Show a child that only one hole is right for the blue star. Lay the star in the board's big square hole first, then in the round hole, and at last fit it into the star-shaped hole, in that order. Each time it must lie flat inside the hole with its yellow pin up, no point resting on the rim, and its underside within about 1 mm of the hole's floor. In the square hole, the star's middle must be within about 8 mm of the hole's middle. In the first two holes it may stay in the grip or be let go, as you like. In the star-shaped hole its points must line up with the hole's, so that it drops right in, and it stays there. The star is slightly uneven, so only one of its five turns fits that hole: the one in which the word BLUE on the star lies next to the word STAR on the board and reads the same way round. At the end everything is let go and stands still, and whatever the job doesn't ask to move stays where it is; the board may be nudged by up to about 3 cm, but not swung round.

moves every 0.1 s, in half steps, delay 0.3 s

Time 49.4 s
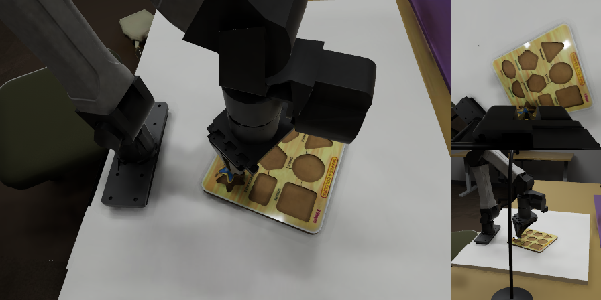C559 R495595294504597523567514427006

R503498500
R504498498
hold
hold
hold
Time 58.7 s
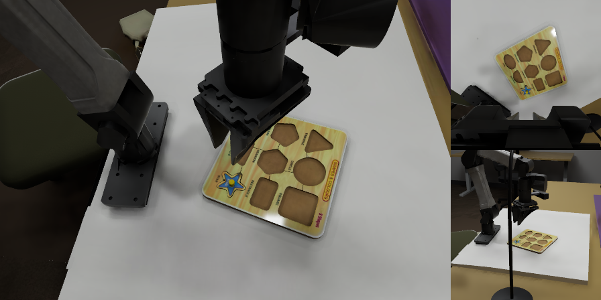C559 R494577290502600501567499426031

hold
hold
hold
hold
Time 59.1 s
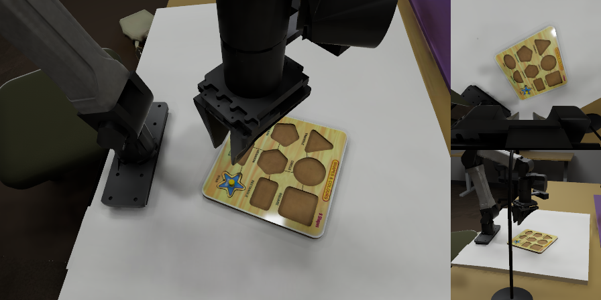C559 R494577290502600501567499426031

hold
hold
hold
hold
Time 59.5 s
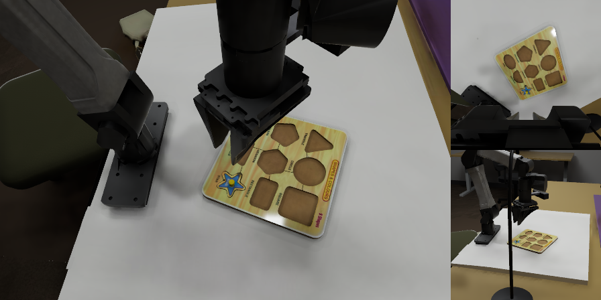C559 R494577290502600501567499426031

done
